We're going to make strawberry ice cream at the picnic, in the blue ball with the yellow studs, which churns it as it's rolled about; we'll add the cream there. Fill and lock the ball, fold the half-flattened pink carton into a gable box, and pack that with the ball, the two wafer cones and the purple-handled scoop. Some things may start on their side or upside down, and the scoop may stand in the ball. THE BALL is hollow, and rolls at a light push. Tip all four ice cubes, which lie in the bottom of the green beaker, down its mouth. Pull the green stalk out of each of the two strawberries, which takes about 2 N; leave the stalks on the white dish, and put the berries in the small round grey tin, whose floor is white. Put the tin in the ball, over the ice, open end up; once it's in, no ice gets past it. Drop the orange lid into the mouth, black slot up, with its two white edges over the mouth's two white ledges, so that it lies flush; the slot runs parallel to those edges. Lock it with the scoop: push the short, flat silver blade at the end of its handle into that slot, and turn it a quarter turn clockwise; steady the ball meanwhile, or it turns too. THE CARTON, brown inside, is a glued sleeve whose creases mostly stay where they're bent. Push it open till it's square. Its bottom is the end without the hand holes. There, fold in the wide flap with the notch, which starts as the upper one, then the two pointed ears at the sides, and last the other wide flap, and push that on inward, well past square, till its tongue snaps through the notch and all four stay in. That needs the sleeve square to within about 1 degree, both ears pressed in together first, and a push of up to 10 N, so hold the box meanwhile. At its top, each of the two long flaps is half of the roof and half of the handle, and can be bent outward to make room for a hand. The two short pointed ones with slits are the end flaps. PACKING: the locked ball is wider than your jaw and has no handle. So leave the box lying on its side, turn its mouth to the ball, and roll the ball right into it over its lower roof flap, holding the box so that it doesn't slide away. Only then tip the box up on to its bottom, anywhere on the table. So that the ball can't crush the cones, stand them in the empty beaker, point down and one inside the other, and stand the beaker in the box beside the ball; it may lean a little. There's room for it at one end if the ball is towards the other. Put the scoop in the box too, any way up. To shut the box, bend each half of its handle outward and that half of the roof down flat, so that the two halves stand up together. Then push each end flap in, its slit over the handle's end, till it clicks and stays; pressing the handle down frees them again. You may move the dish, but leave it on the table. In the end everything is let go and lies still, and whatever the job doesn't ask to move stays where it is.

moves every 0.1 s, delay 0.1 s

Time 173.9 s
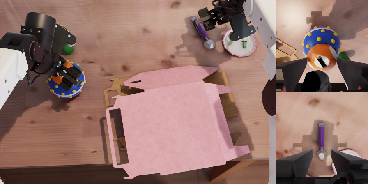C567 R553700385485595528591502541039 L451695342511595528420492559064

L499503500490499501490
L498504499488499501490
L499503499488499501490
L499503498488499500490
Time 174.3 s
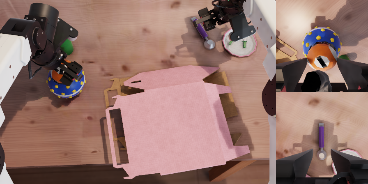C567 R553700385485595528591502541039 L451695343510598519420497559064

L499504497492499500490
L499506496495499500490
L499507496497500500490
L499507496
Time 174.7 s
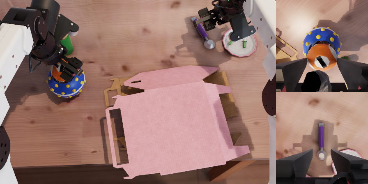C567 R553700385485595528591502541039 L451695344510599512419501559064

L499507496
L499507495497500500490
L499507495497500500490
L499506494496499500490
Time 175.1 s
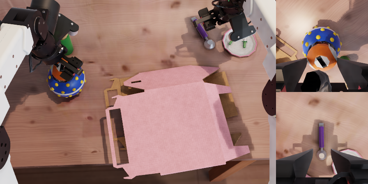C567 R553700385485595528591502541039 L451695344510599512419501559064

L499506493496499500490
L499506493496500500490
L499506493496500500490
L499506493496499500490
L499506493496499500490
L499506493496500500490
L499506493496500500490
L499506493496499500490
L499506493496499500490
L499506493496500500490
L499506493496500500490
L499506493496499500490
L499506493496499500490
L499506493496500500490
L499506493496500500490
L499506493496499500490
L499506493496499500490
L499506493496500500490
L499506493496500500490
L499506493496499500490
L499506493496499500490
L499504493499500500490
L499501493503500500490
L499499492505499500490
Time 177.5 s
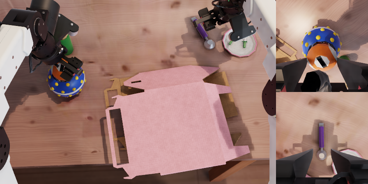C567 R553700385485595528591502541039 L451696345510599514419500559064

L499497495507499500490
L499498499506499500490
L499497502504499500490
L499499500
